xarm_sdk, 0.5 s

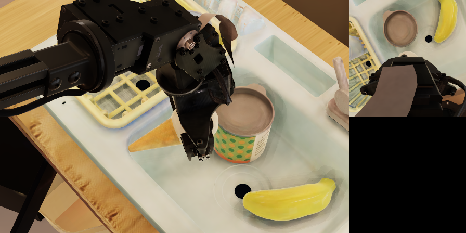R 272 29 79, 18 4 -98, -37 -92 -10, 41. Camera 73 -207 528, 35 46 -82, 79 -61 0
arm.set_servo_cartesian([271.8, 29.3, 79.2, -174.0, -8.8, -22.5])
arm.set_gripper_position(663)

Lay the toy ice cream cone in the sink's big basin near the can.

arm.set_servo_cartesian([269.0, 15.7, 29.1, -171.8, -8.9, -31.4])
arm.set_gripper_position(449)
